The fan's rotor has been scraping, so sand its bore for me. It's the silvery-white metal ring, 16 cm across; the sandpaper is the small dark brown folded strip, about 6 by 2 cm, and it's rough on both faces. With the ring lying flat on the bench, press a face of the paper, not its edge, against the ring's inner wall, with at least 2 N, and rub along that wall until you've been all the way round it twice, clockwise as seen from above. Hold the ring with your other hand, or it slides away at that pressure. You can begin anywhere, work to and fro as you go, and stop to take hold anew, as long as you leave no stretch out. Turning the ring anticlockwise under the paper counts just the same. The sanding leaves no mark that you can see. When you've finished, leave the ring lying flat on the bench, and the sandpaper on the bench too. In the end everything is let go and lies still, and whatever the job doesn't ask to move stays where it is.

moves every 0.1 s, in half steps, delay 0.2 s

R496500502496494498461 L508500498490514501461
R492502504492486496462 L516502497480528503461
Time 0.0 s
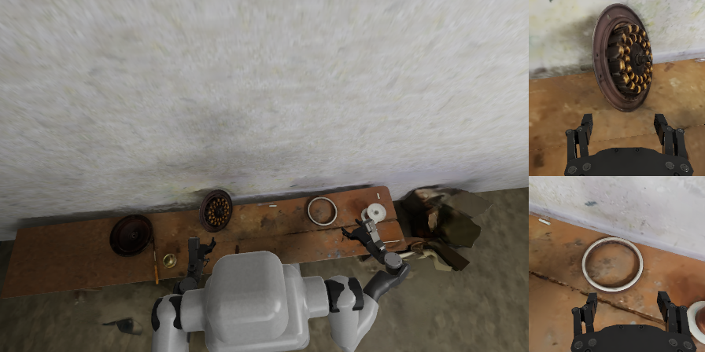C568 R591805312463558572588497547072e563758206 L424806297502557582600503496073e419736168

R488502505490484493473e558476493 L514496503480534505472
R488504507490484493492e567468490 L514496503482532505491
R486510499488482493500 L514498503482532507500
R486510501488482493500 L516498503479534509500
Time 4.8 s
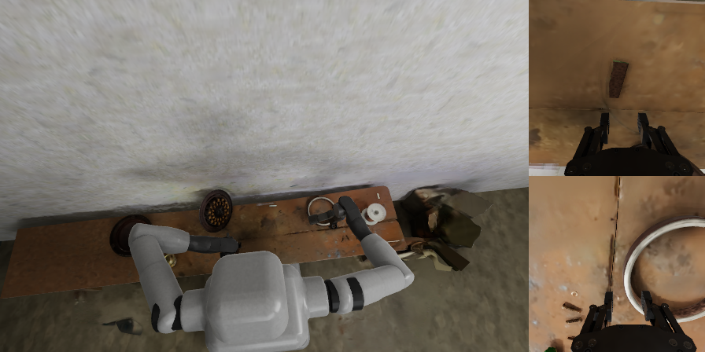C568 R575839320497600500476500597034e602737254 L454840291499599516401500490034e392724281

R500506500500494498500 L500508504500516500500e493508490
R500508500502492498500 L498512500500514500500
R500508500502492498500 L498512500500516500500
R500508500500492498500 L498512500500516500500
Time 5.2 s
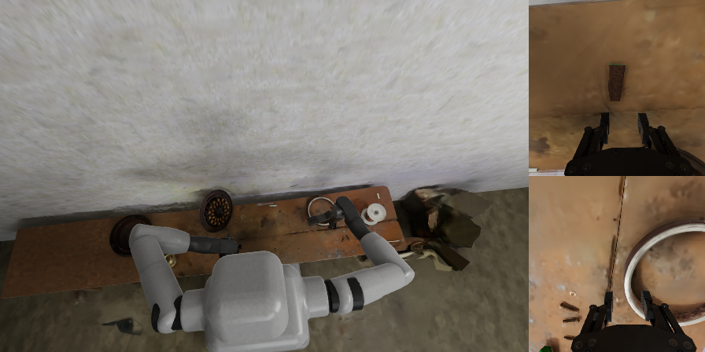C568 R575840320499600500473499596034e602737256 L454841291500599516400500500034e392725281

R498506498 L498506502500508502500
R500502500
Le496506494
Le494504494
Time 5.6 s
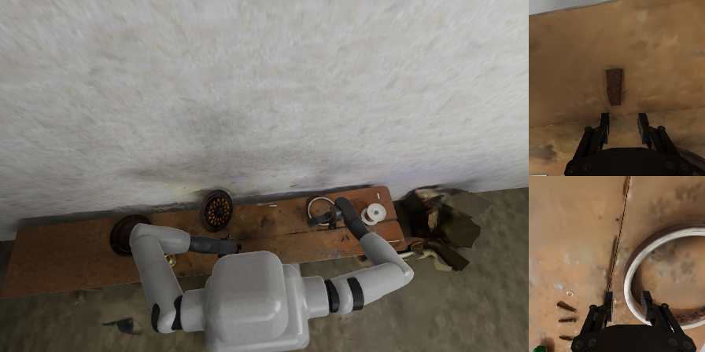C568 R575841320500600500469500595034e602737256 L454843291501599515400500507034e392725281

hold
hold
hold
R500504500 L502504500
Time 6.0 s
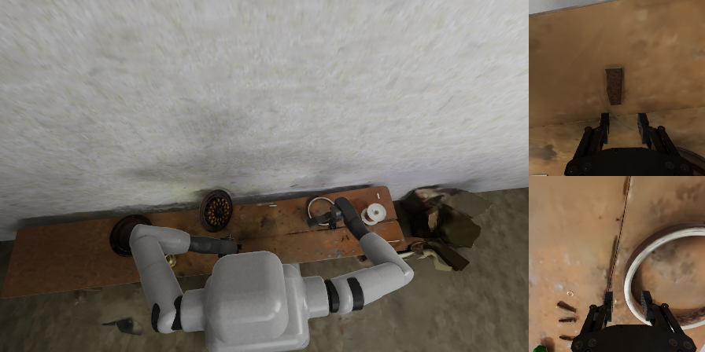C568 R575841320500600500469500595034e602737256 L454843291501599515400500507034e392725281

R502506500 L504506502
R500508502 L508508500
R502508502 L508508500
R500508502 L508508500
R502508500 L508508502e498514492
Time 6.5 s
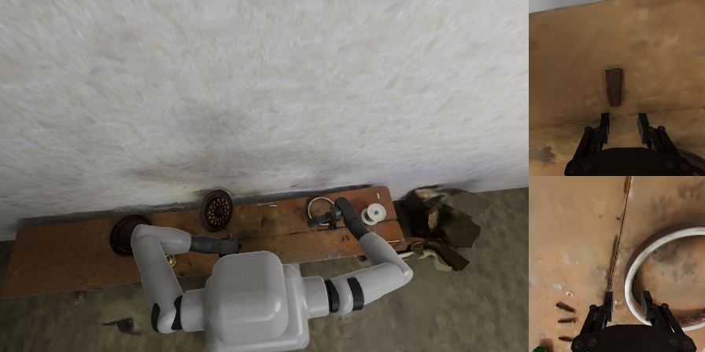C568 R575843320500600500469500595034e602738256 L454844291500599515400499507034e393727281

R500508500 L510508501e499514490
R500510500 L506508498
R500510500 L504508500
R500508502e501494510 L506508502
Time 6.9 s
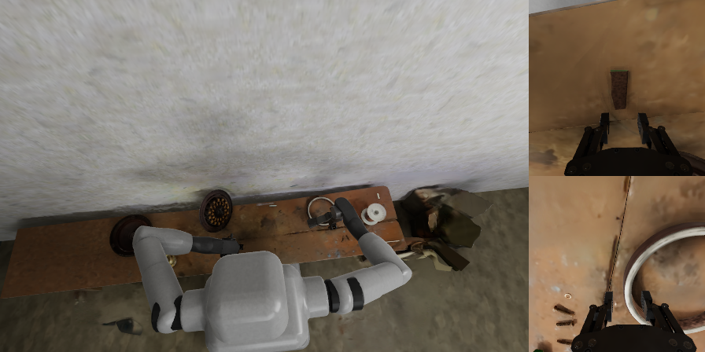C568 R576844320500600500469500595034e601738257 L455846291500599515400499506034e393729280

R500508502e501494510 L506508500
R504508500 L504510500
R502510498 L504510498
R500510500 L504510498
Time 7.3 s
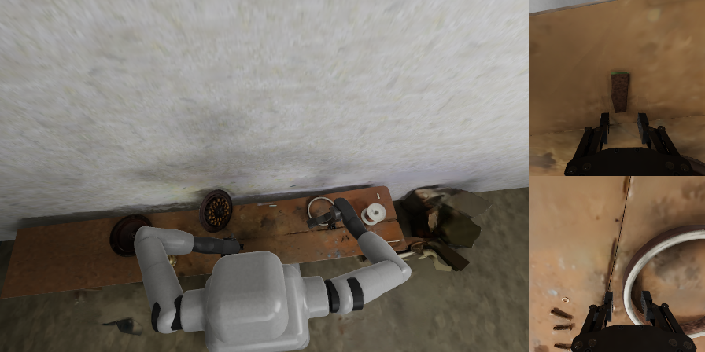C568 R576846320500600500469500595034e601738258 L456847292500599515400499506034e394730280

R498510500 L504508498
R500510502 L502508500
R498510500 L502508500
R500506500 L502506498
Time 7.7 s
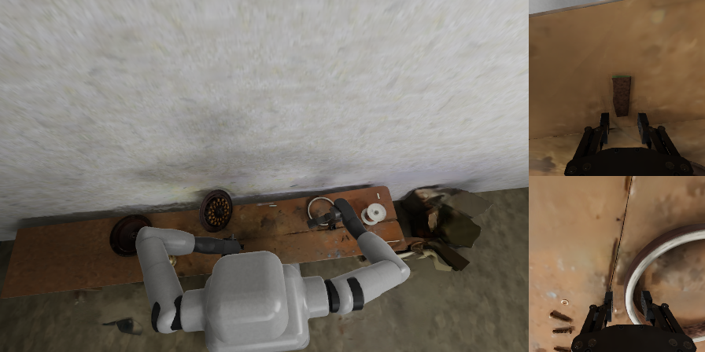C568 R576848320500600500469500595034e600739258 L456849292500599516400499506034e395731280

R500506500 L502504498
R500510500 L502504498
R498508500 L502504498
L502504498
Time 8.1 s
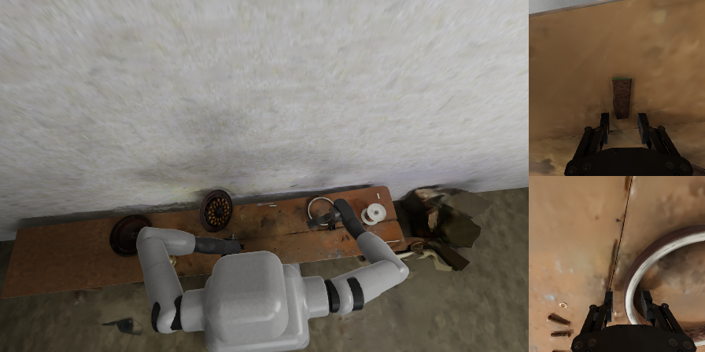C568 R576849320500600500469500595034e600739258 L456850292500599516400499506034e395731280

L502506498
L502506498
L502506498
L502506500
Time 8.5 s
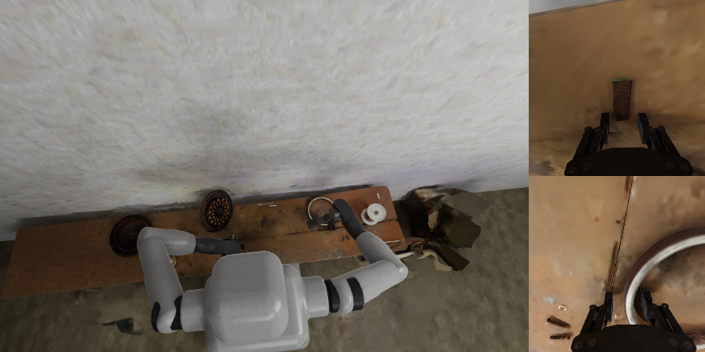C568 R576850320500600500469500595034e599740258 L456851292500599516400499506034e396731280

L502506498
L500500500
hold
L500498500
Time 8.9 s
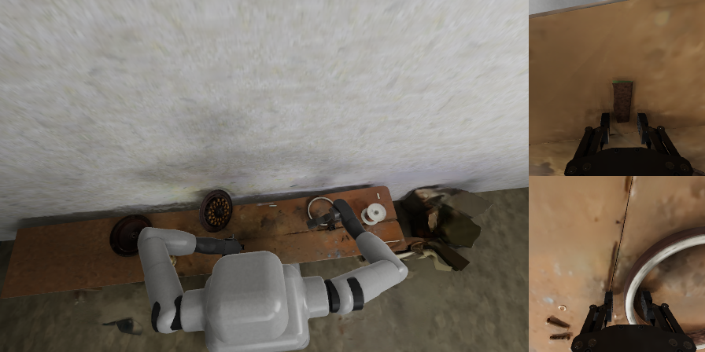C568 R576850320500600500469500595034e599740258 L456851292500599516400499506033e396732280

L500496498
hold
hold
hold
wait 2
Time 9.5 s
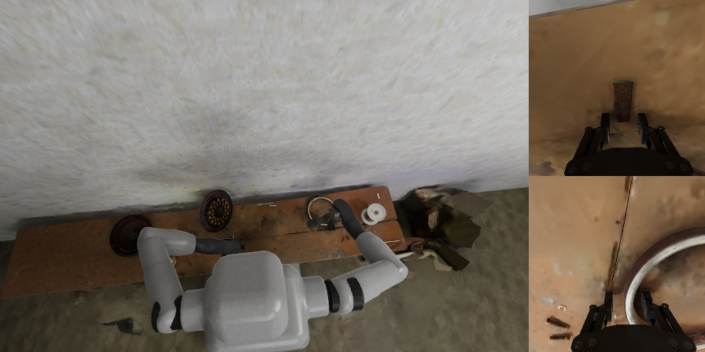C568 R576850320500600500469500595034e599740258 L456851291500599515400499506033e396732280

hold
R500500500500500500488
R500500502500500500488 L500498498
R500500502500500500491 L500500498500502500500
hold
L500504498500502498492
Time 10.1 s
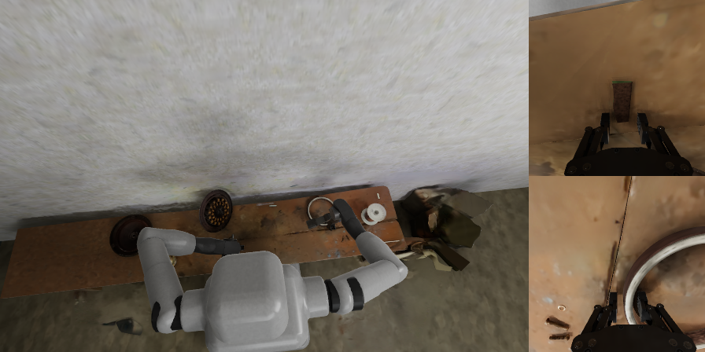C568 R576850321500600500469500595023e599740258 L456851291501599516400499507033e396732280

L500506498500502498492
L498506498500500500490
L498506498500500502495
R500500500500500500478 L500504498500500500491
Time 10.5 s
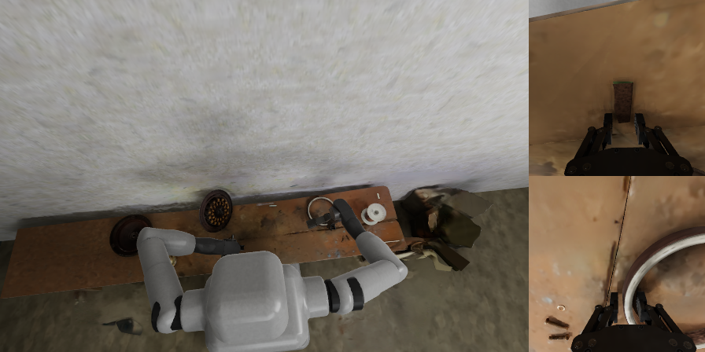C568 R576850321500600500469500595022e599740258 L456851291501599516400500508024e396732280

R500500500500500500478 L502502498500500500493
R500500500500500500488 L500502498500500500480
R500500500500500500490 L500502498500500500483
R500500500500500500490 L500502498500500500485
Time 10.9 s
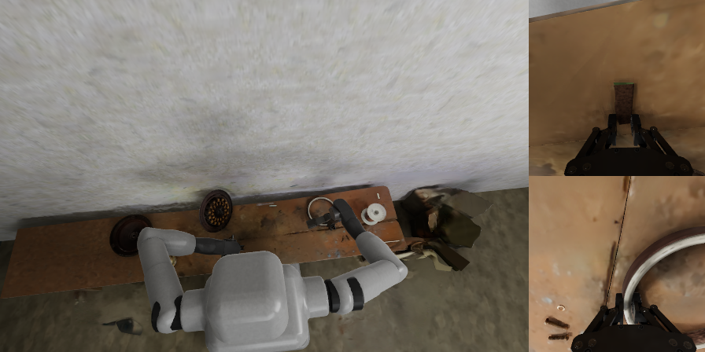C568 R576850321500600500469500595010e599740258 L456852291501599516400500508016e396732280

R500500500500500500490 L500502500500500500485
L500502500500500500485
L500494498
L500486500
L500476500
L500474502
L502476502
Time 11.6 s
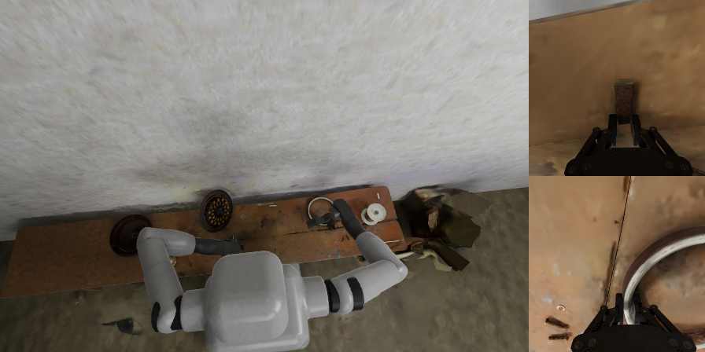C568 R576850321500600500469500595010e599740258 L456850291501599516400500508016e395731280

L502480502
L500482502e488496493
L500486502e488498493
L502488500
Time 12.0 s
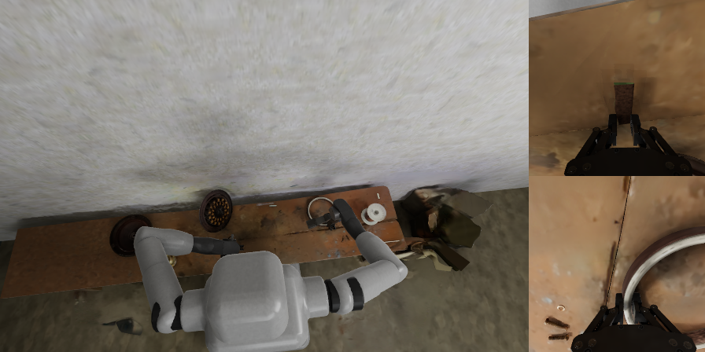C568 R576850321500600500469500595010e599740258 L456846291501599516400500508016e393729280

L502488498
L500488500
L500490502
L500494500
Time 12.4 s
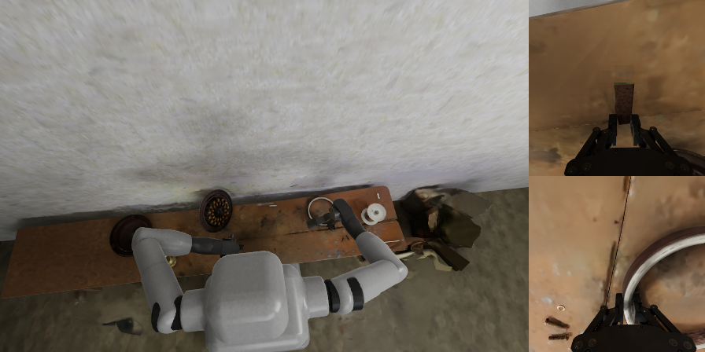C568 R576850321500600500469500595010e599740258 L456844291501599516400500508016e392729279

hold
hold
hold
hold
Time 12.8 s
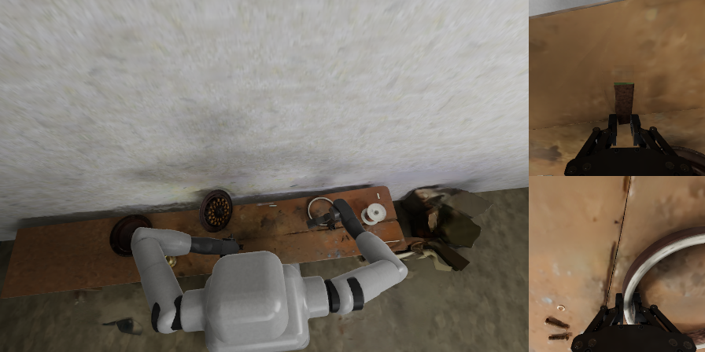C568 R576850321500600500469500595010e599740258 L456843291501599516400500508016e392729279

R494498496 L510500505500492500490
R488496493 L520502509500484500490
R477496489 L527508512500480500490
R469498486 L526514509500478500490
R455498479 L524518507500478498490
R443498475 L520520505500478498490
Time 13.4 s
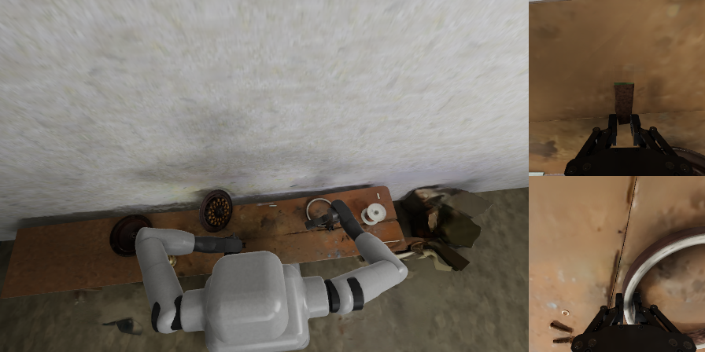C568 R572850318500600500469500595010e599740257 L460844293499599516400499494016e395732279

R437498472 L516520503500478500490
R437500472 L514522503500478500490
R439498475 L510522501500478500490
R437498472 L506520500500478500490
